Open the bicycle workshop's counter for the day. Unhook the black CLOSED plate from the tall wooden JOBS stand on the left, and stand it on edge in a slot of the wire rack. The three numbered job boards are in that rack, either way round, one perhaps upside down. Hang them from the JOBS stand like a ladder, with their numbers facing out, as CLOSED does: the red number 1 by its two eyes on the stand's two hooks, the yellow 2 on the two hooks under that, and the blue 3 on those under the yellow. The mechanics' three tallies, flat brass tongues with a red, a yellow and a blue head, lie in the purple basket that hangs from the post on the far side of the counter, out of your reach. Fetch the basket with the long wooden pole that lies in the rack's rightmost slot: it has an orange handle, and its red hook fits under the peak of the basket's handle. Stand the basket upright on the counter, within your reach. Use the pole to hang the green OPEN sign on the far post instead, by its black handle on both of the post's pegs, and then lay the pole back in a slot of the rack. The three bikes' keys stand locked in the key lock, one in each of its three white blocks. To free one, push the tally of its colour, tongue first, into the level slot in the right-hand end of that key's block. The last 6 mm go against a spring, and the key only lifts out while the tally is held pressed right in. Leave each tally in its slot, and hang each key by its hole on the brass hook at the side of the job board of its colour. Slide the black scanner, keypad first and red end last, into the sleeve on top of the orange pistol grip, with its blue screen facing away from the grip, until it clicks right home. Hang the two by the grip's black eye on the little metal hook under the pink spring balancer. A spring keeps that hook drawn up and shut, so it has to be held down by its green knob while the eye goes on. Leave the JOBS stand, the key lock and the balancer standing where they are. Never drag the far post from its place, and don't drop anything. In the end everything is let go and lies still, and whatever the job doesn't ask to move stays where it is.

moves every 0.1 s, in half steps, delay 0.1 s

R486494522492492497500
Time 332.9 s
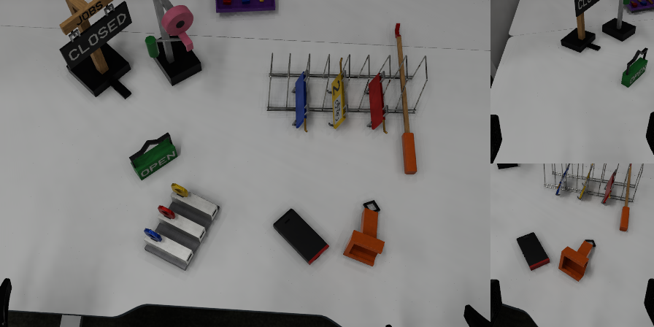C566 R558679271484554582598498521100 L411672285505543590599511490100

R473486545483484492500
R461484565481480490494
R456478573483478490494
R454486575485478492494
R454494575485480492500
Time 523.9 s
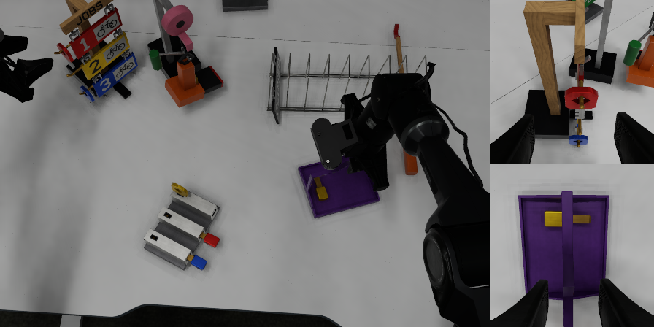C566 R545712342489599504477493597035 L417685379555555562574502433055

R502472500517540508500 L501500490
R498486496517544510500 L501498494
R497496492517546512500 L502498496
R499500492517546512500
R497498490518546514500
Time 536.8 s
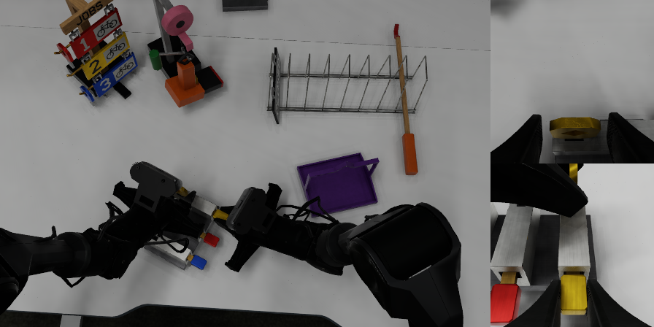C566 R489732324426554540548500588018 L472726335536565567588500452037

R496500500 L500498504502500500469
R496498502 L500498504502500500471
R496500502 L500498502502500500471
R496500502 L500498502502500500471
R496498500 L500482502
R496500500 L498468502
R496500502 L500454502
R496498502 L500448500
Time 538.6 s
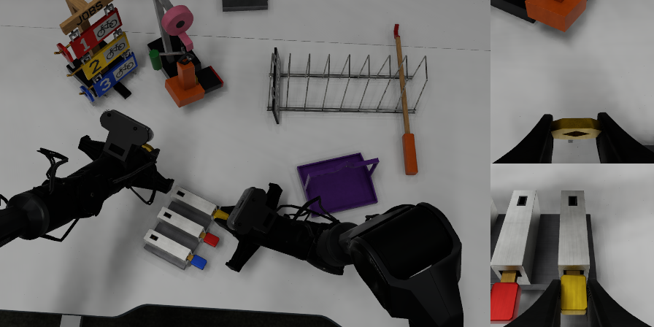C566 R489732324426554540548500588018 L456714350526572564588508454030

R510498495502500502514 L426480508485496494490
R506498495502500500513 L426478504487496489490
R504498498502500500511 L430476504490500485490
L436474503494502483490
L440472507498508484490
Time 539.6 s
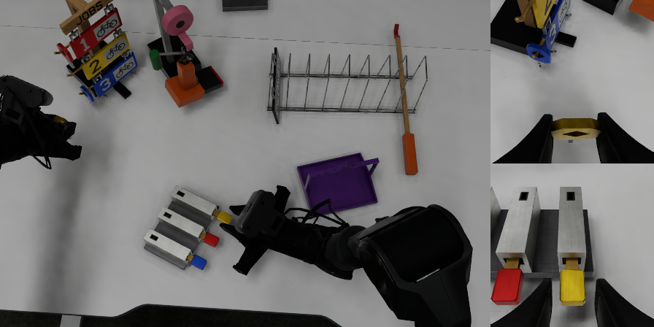C566 R493730322426554541549500587030 L421707359531573560590498456030

R518486484 L473490551513538489490
R507494491 L486492558515542490490
R500498496 L502492540511532491490
L518492534509530491490
L524492534507526493490
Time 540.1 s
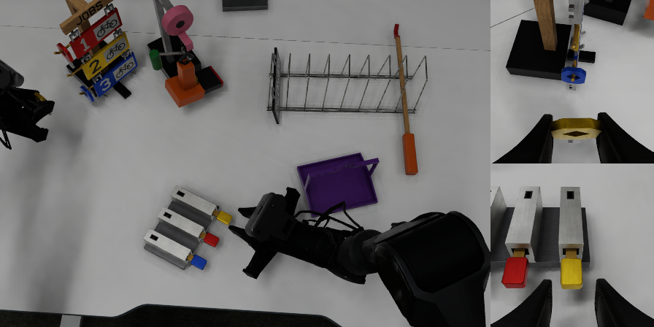C566 R496728321426553541548499587030 L413707370544568558580500439030

L526492535507526493490
L522494520503520494490
L529494511501516494490
L535494506499512494490
L537492506499510494490
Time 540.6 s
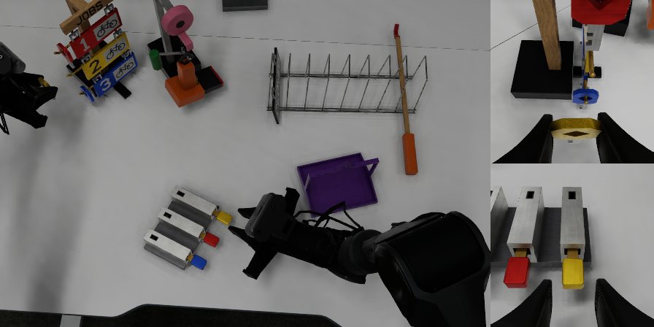C566 R496728320426553541548499588030 L413707378550565557574502433030

L539492504499510494490
L534492502497508494490
L532494502497508494490
L531494505497506494490
L528494503497506494490
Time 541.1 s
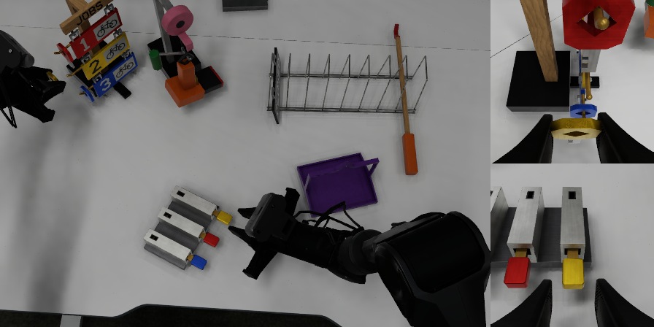C566 R496728320426553541548499588030 L417707380551565556572502431030

L524494497498506496490
L519494494498506496490
L517496492498506496490
L517494492499506494490
L517494492499506494490
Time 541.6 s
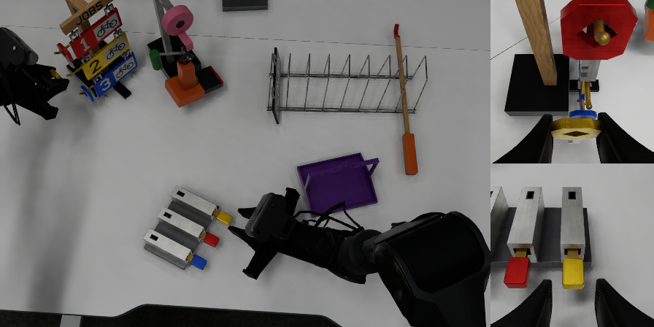C566 R496728320426553541548499588030 L418707381551565556572502431030

L517494492500506496490
L515496494500504496490
L512496497
L506496497
hold
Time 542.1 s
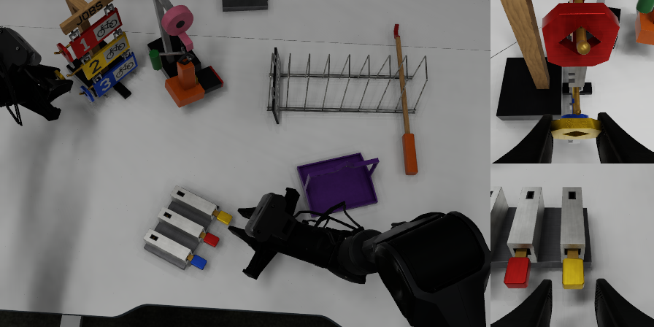C566 R496728320426553541548499588030 L420707381554565554571501429030

hold
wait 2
L504502502
L509502505
L509502505
L505502506
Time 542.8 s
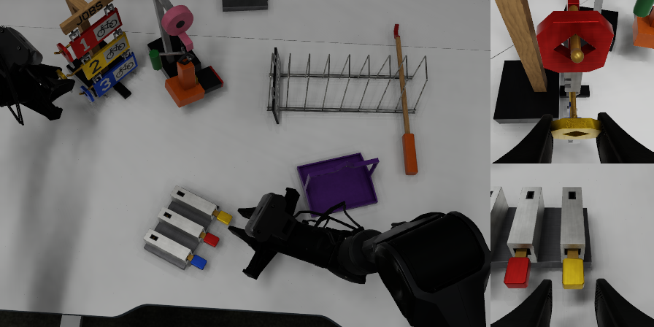C566 R496728320426553541548499588030 L421707381555564554570500429030

L499502506
L497502506
L497502506
L497502506
L497502506
L501504510
L505508511
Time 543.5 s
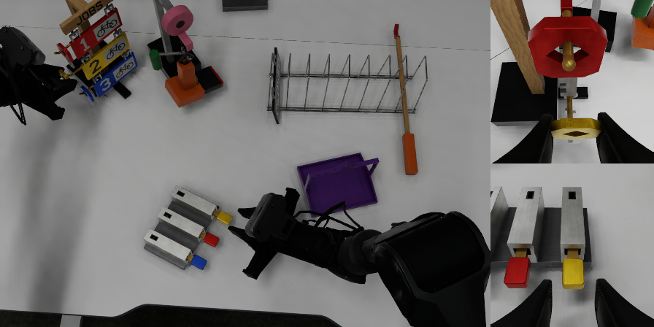C566 R496728320426553541548499588030 L422707381554564554570501429030

L505506510
L507506509
L507506511
L505504510
L503504506
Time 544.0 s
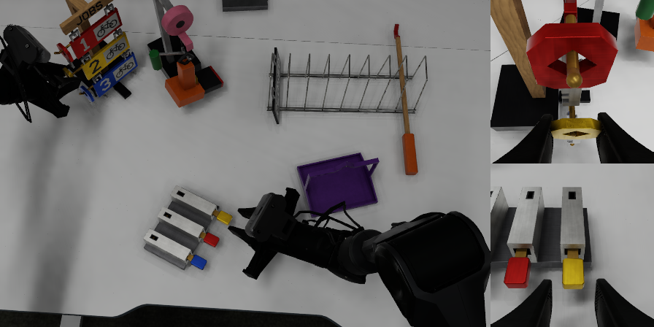C566 R496728320426553541548499588030 L423708383554564554570501429030

hold
hold
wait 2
R511478493498500500515 L507504509
R523456485498500500515 L516506518
R532442480498500498523 L514506517
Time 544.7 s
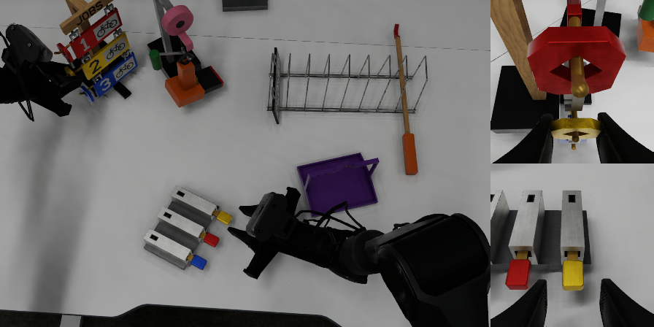C566 R497725320425552541548500588040 L424709384554564554570501429030

R538442478498500496516 L509504509
R526466483498500496508 L502502502498498500523
R515490490 L498500500500498500523
R508506495 L500500500500500500519
R506508497
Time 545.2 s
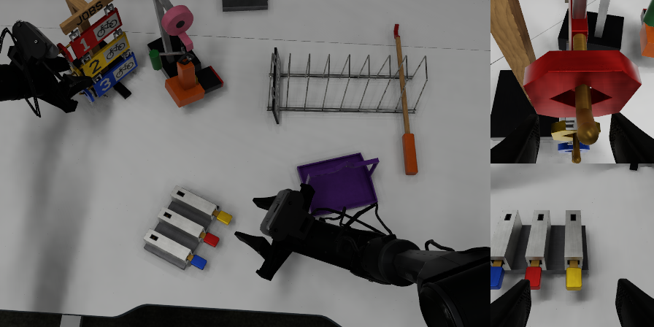C566 R501716317425552541547500588059 L425710386554564554571500430049

R506508497
R506506499
R504506500
R502504500 L482482484
L466464467
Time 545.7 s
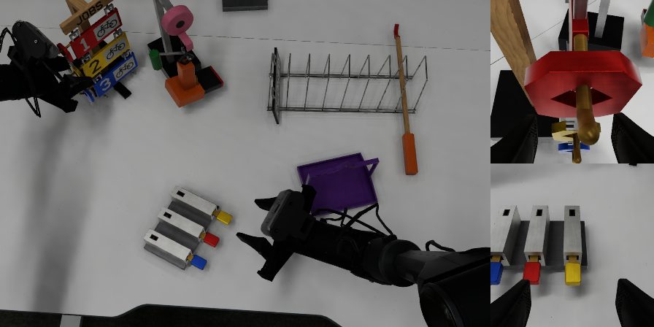C566 R501716317426553541548500588059 L425709386554564555571500430051

L470468469
L468468463498500500506
L470474461496500500506
L473474459
L482482468
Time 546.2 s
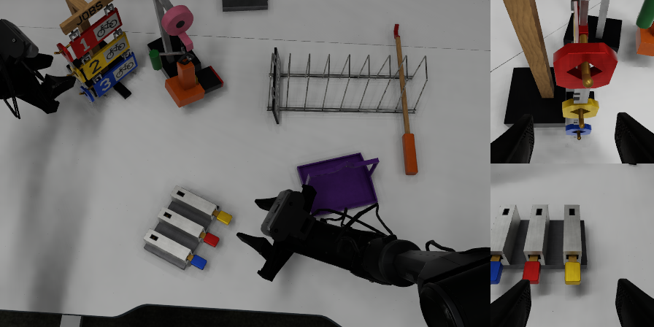C566 R502716317426553541548500588059 L420702381553564556571502430056

L483486472496500498513
L485490471496500498513
L487490471496500498508
L487490475
L487490477
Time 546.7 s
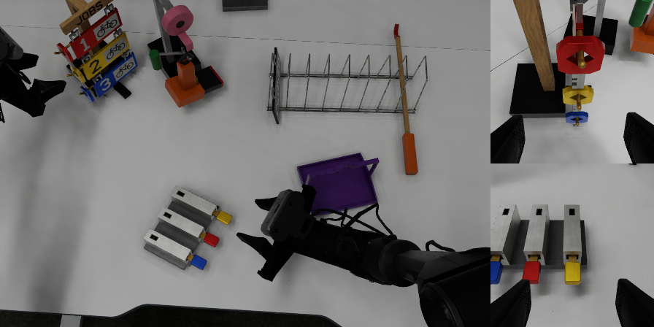C566 R502716317426553541548500588059 L416698378553563556571502430068

L489492477
L489494477
L489494477
L494498481
L496500484
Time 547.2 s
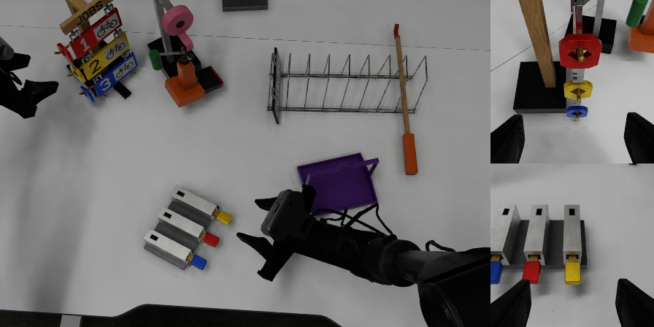C566 R502716317426553541548500588059 L414696376553563556571502430069

L498504486
L498504486
L498504486
L499504488
L499504490
L499502494
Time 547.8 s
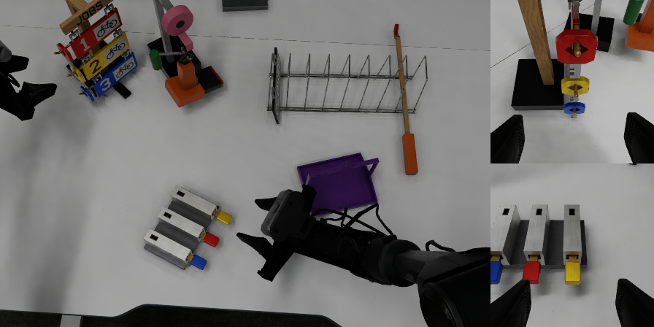C566 R502716317426553541548500588059 L414696375554564555571501430069

hold
hold
hold
hold
hold
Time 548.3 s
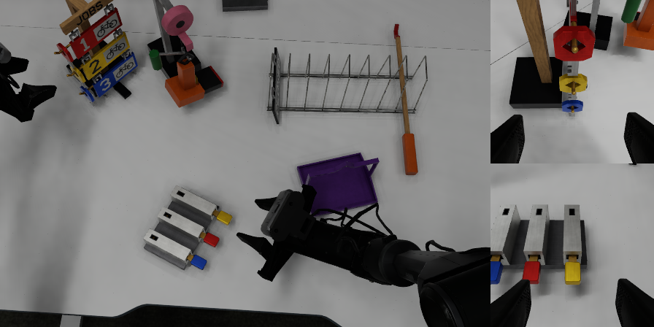C566 R502716317426553541548500588059 L414696374554564555571500430069

hold
hold
hold
hold
hold
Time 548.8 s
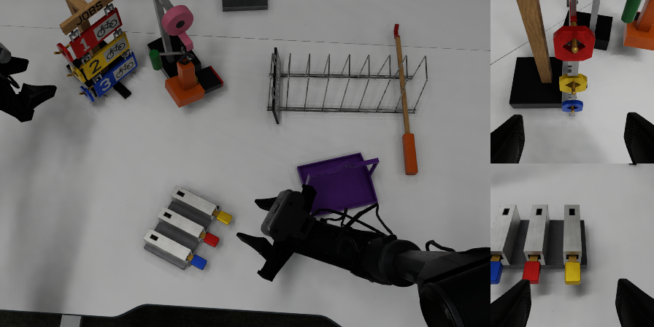C566 R502716317426553541548500588059 L414696374554564555571500430069

hold
hold
hold
hold
